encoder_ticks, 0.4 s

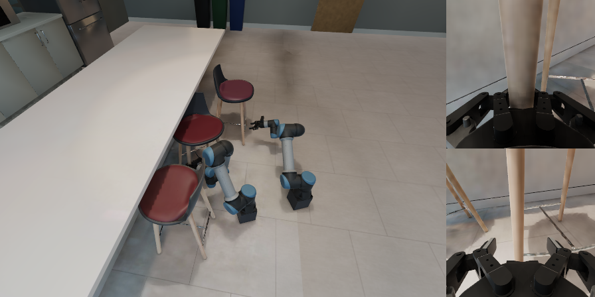R joints -192 -35 79 -172 -26 -44, 836 -67 271, 45 82 -35, 85 -51 -9, 84. L joints -155 -56 136 -240 -80 5, 436 656 309, 76 56 -32, 55 -82 -14, 15. Camera -834 661 1746, 68 -17 -71, -25 -97 0
-137,1654,2944,93,1749,1551,84,289,1406,3595,-687,1142,2102,15

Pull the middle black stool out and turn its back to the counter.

-137,1654,2944,93,1749,1551,85,289,1392,3614,-691,1136,2104,15
